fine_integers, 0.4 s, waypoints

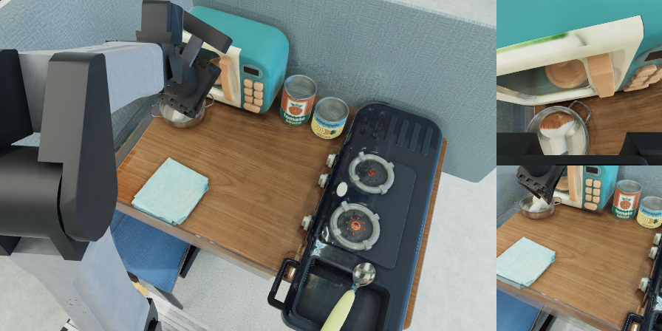R 408 142 68, 62 4 -78, -14 -98 -16, 28. Camera 37 -150 607, 47 21 -86, 41 -91 0
40784,14163,6762,-28552,2787,-9829,2836

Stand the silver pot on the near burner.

41573,13825,4309,-28564,3170,-9926,2834
